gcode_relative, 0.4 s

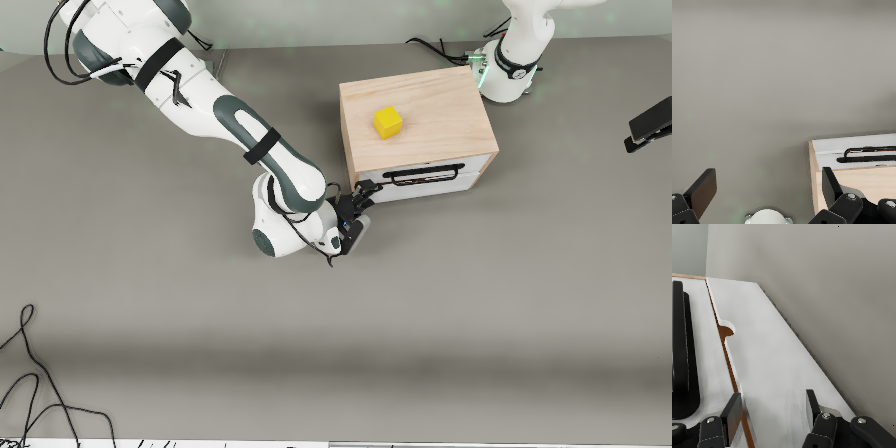R 414 102 85, -52 70 -49, 36 -34 -87, 57. L 525 478 486, -8 2 -100, 5 -100 -3, 89. Camera 797 34 930, -34 -4 -94, 0 100 -4

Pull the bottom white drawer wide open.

T1 G91 G1 X14.2 Y-0.9 Z-13.8 A0.0 B-0.2 C-0.4 S56.8
